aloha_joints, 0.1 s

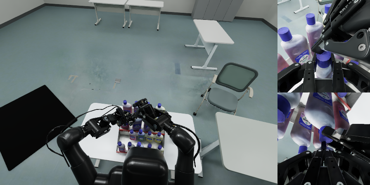R joints 126 -3 -22 60 -26 46 -13, 474 59 366, 44 38 -81, -64 77 1, 0. L joints -122 40 46 -98 58 2 -14, 461 62 342, 54 -67 -52, -78 -63 0, 30. Camera -42 8 1223, 65 4 -76, 9 -100 3
[-2.132, 0.700, 0.795, -1.708, 1.020, 0.040, -0.239, 0.34, 2.205, -0.059, -0.385, 1.044, -0.456, 0.803, -0.220, 0.00]

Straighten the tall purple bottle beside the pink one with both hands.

[-2.064, 0.688, 0.789, -1.526, 1.098, 0.044, -0.488, 0.12, 2.249, -0.008, -0.407, 1.056, -0.243, 0.745, -0.424, 0.00]
